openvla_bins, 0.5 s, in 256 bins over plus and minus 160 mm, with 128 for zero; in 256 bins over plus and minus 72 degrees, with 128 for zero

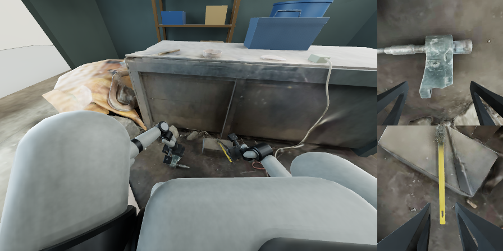R 265 174 676, -19 28 94, 92 -28 27, 34. L -96 199 720, 0 72 70, -97 -18 18, 89. Base. Camera 738, 0 -70 -71

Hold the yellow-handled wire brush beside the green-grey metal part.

129 156 146 126 127 128 98 123 150 149 129 127 128 252 128 128 128
